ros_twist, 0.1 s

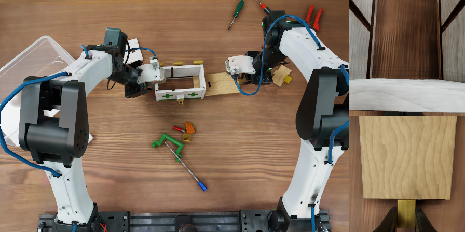R 425 -203 23, -2 26 -97, 100 8 0, 16. L 404 94 20, 4 -57 -82, -100 -6 0, 0. Camera 62 27 786, 31 0 -95, -2 -100 0

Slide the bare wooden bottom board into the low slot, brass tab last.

right_twist: {linear: {x: 0.000, y: 0.000, z: 0.000}, angular: {x: 0.02, y: 0.03, z: -0.01}}
right_gripper: {position: 0.014}
left_twist: {linear: {x: 0.000, y: 0.000, z: 0.000}, angular: {x: 0.00, y: 0.00, z: 0.00}}
left_gripper: {position: 0.000}
